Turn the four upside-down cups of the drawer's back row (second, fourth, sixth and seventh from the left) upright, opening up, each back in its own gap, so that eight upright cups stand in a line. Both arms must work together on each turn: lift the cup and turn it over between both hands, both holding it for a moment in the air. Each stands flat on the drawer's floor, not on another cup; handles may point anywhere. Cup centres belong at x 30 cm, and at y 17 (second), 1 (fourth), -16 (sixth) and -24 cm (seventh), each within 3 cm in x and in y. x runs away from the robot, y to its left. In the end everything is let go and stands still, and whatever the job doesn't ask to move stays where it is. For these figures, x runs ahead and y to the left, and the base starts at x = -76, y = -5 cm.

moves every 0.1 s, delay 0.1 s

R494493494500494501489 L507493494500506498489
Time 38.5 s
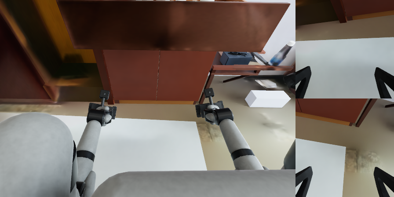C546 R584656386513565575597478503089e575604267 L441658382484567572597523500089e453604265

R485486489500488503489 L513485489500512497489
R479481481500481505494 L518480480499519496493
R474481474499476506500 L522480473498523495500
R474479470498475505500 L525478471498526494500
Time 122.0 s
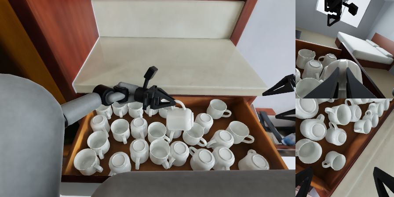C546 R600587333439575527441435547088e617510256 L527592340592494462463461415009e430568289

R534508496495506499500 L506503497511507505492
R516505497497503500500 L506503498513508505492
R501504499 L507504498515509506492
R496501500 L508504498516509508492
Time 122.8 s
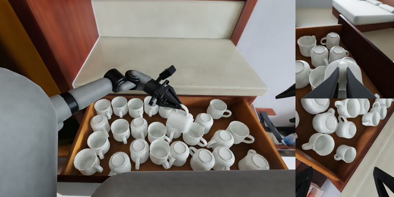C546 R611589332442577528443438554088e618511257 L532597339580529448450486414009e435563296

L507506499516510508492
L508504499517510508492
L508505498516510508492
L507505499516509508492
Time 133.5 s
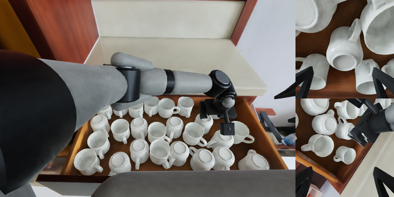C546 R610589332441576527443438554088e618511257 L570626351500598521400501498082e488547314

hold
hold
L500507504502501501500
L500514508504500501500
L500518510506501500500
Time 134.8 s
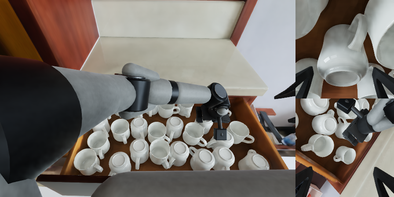C546 R610589332441576527443438554088e618511257 L569637356498595530400498499082e492552312

L504505505504500498500
L503504504503500498500
L502501504
L502499504
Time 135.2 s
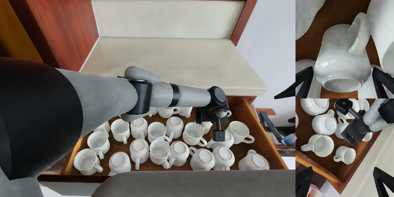C546 R610589332441576527443438554088e618511257 L569640357498594533400498499082e493553311

L503499503
L503499503
L503498503
L502498503
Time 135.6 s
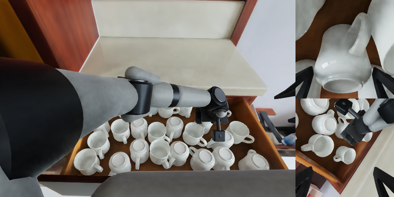C546 R610589332441576527443438554088e618511257 L569640357498594533400499499082e494553311

L501499502
L500499502
hold
hold
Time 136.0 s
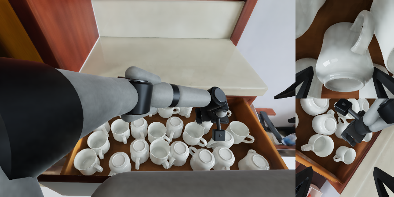C546 R610589332441576527443438554088e618511257 L570640357499594534400500499082e494553311

L500499501500500500460
L500499500500500500460
L500499500500500500460
L500499500500500500460
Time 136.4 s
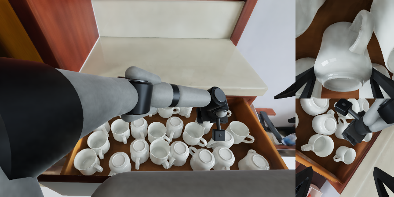C546 R610589332441576527443438554088e618511257 L570640358499594534400500499073e494553311

L500499500500500500460
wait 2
L502495500
L505489500499499500490
L507477499497498500490
L511465498496497499490
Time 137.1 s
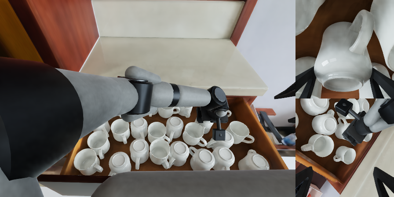C546 R610589332441576527443438554088e618511257 L570638358499594533400500497073e493553311

L506460497495498496490
L495463497494498495490
L488477502496498498490
L481481504495497494490
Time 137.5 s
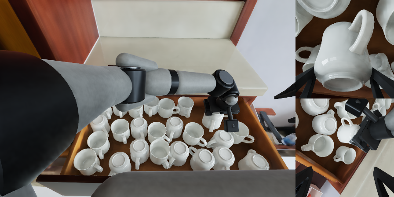C546 R610589332441576527443438554088e618511257 L574623356506596527400507495073e488547313

L481477498491496487490
L481475501492495482490
L479481503493495482490
L480486501493495482490
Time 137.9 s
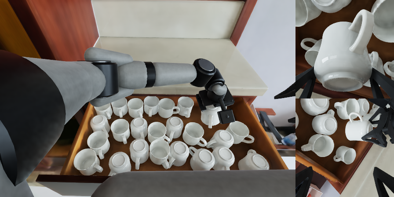C546 R610589332441576527443438554088e618511257 L568615355523596519404525489073e474546314

L483485501493495482490
R494497500500499500500 L484487499493496481490
R489496501501498500500 L485487499493496481490
R482494502502498501500 L485488498493496481490
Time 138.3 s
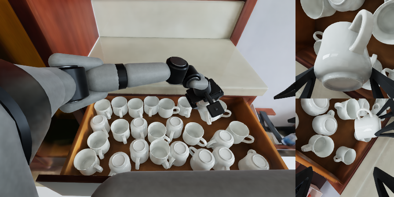C546 R609589332441576526443438553088e618511257 L561610356546588513414548480073e459548312

R480493502502499501500 L486487498493496481490
R475491501502498501500 L486487498493496481490
R473489502503498501500 L486487498494496480490
R469488503503497501500 L486487498494496480490
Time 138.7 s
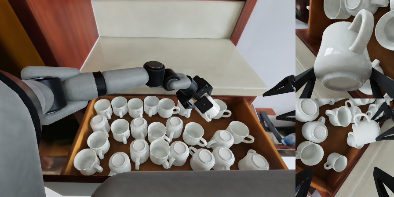C546 R598587333438574526442434549088e617510256 L556605355567574510431567471073e447552307

R468489502503497501500 L486488498493496481490
R482492501 L492491498495498488490
R482492501502499501500 L493490497496498487490
R475492502502498501500 L492484497495498482490
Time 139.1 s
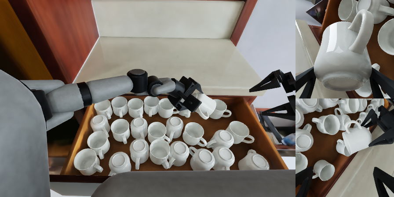C546 R587583334435572526442431544088e617508254 L550603355580559509448577463073e440556302

R479492501 L493488499496498487490
R480492502502498501500 L490494499496497489490
R473492502503498501500 L490488499495497483490
R477493500502498501500 L494487498496499487490e494512491
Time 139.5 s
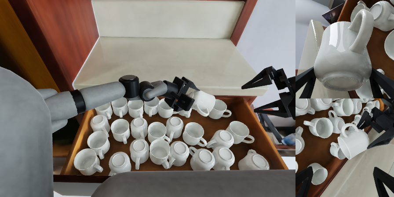C546 R578580335433570526442429540088e616508253 L547600355590543510465583457073e437560298

R478493502502498501500 L491491499496498488490
R473492503502498501500 L490489498495497483490
R476493501501497502500 L493489498496498487490
R476493502502497501500 L492491499495498487490
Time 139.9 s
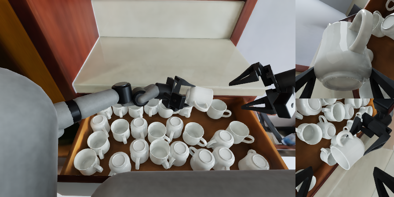C546 R568577335431567526442427536088e616507253 L544597354596526512483586452073e435565294

R472492503502498501500 L489486499495497483490
R476492501501497502500 L492489500496497487490
R479493501502497501500 L490493499495497488490
R477493502502498501500 L488486500495497483490
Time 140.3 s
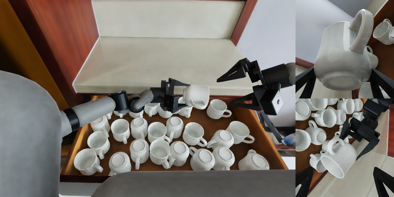C546 R559575336429565525442425532088e616508254 L541595354598510514499584446073e434569291

R480494501 L491487500497498487490
R482495500501498501500 L491491500496498487490
R483496502 L490488500495497484490
R483495500501498501500 L491487502496497486490
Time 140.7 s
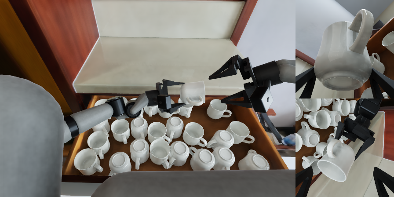C546 R552573337427564525442424529088e616508255 L537592354598494518516580443073e434573289

R486496500 L493489499497498488490
R489497501501499500500 L492487500497498486490
R488496500 L492486501497498486490
R491497500501499501500 L495489500497499490490
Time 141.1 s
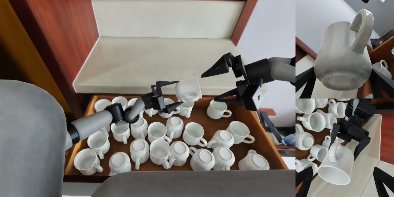C546 R546571337426563524442423526088e616509257 L533590354595479522530574440073e434577286

R493497500 L495488500498499490490
R494498500 L494488501498498489490e504512492
R493498500 L494487501497498489490e504514491
R492497500501499500500 L495489498497499489490
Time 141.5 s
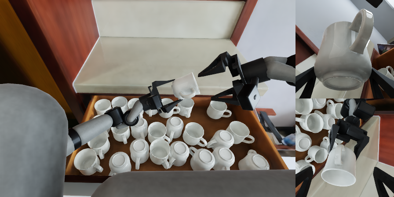C546 R544571337426563524442422525088e616509258 L530588355592470526540568439073e435580284

R494497499 L498491496499500493490
R497498499 L499492499500500496490
L499491501501500497490
L499492502
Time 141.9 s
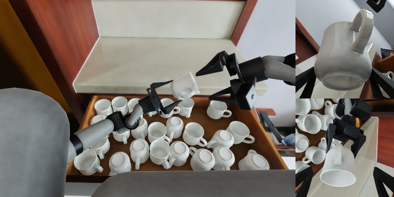C546 R542570337425562524443422524088e616509258 L530588353590465528544564437073e436583282

L499492501
L499491500
L499493501
L500495500
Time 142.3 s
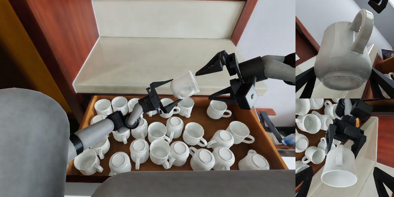C546 R542570337425562524443422524088e616509258 L530587354589464527545564437073e436583282

L500497501
L500498500
hold
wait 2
R495505502499500500460
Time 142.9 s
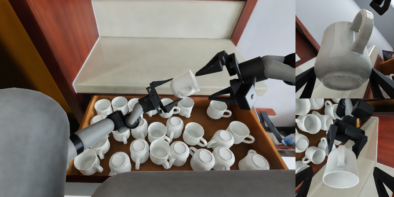C546 R542570337426562524443422524088e616509258 L530587354589463527546563438073e436583282

R490510503499500500460
R486512503499500501460
R487512501499500501477
R489510501499500500494
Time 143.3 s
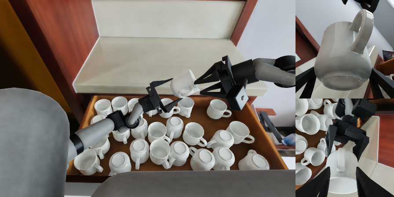C546 R539573339426562525443422525034e616511261 L530586354589463527546563438073e436583282

R491507501
R493506501
R494506500
R494506500
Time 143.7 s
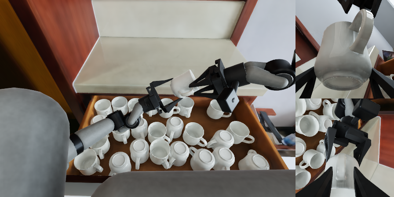C546 R536576340426562525443422526030e616512263 L530586354589463527546563438073e436583282

R494506500
R494506500
R495504500
R497503499
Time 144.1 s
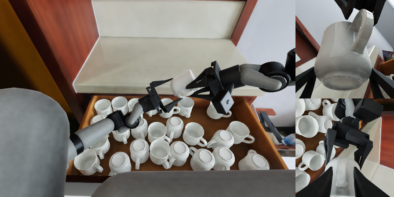C546 R534578340426562525443422526030e616514265 L530586354589463527546563438073e436583282

R499501499499499500470
R500501499499499500470
R500501500499500500485
R499500500500500501492
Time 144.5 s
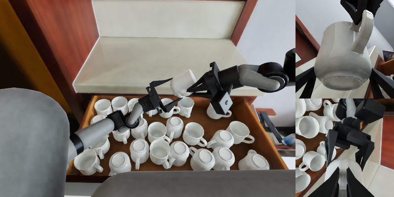C546 R534578340426563524442422526009e616514266 L530586354588462527546563438073e436583282

R499500500500499501492
R499500499499500501492
hold
hold
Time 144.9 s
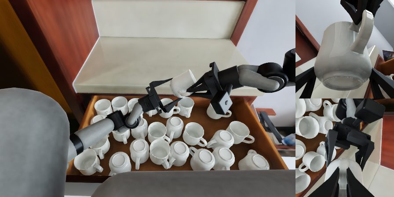C546 R533578340426563524443422526009e616514266 L529586354589463528546563438073e436583282

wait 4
L501499500500500500516
L501499500500500500516
L501499500500500500515
R501497502 L499503501
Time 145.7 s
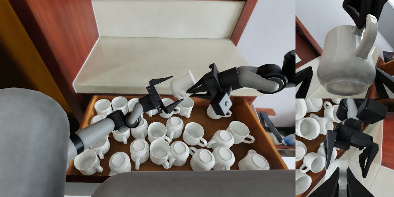C546 R533579339426563523443422527009e616514266 L530585353588462527546563438086e436583282

R500497502 L499503501
R500497501 L499502501
R500497500 L499502501
R504503501501499496492 L488508499
R508507501502499493492 L477513497
R512512500502499491492 L467513492
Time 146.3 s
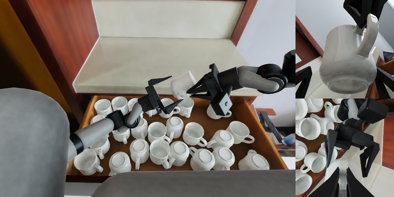C546 R534580339427564523441423527009e616514266 L528586353588461526546563438087e435583282

R514514501502500490492 L463511489
R513513501502500490492 L464507488
R516514502503500489492 L466502486e482494481
R518516502503500487492 L466499484e481493479
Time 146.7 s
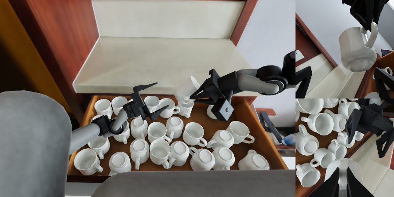C546 R538586339435572523432431524009e616514266 L515590349588462527546564438087e429580277

R518517502503500487492 L469502480
R518516501503500487492 L470501479
R518517502503500486492 L467496481
R518517502503500487492 L467494482
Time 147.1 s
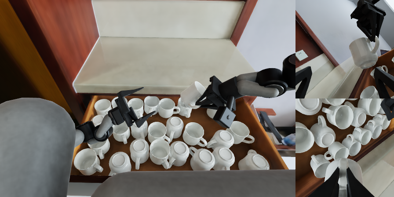C546 R545593339449582525420444522009e616514265 L503589342589462526546564438087e422576270

R519518502504499486492 L468495481e483485479
R521521501504499484492 L468494480e484486478
R516516501502499488492 L478500482
R517518501502499487492 L491503490
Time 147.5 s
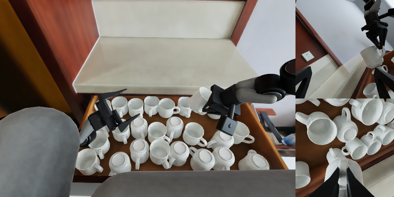C546 R553601339466590528411460519009e616515265 L490586335588462527546564439087e416570263

R521522502504499483492 L497499498
R514516501503500489492 L499497500
R509513500502499491492 L499497500e500506493
R511513502503499489492 L499497500e501507493
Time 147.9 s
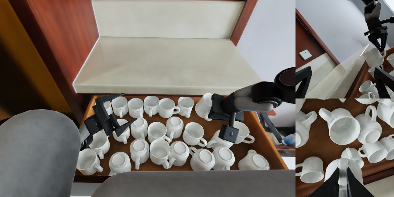C546 R561609339482594531405476518009e616516266 L489587334589462527546564438087e415568262

R512514502503499489492 L501503497
R508510501501499493492 L501503498
R506508502501499494492
R507507502502499494492
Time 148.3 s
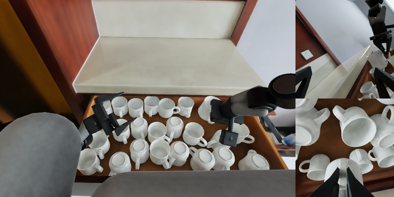C546 R564614338493594532402487517009e616517267 L489587333588462528547563438087e415570261

R508506503502500494492
R507505503502500495492
R505505503502500496492
R506505503502500495492
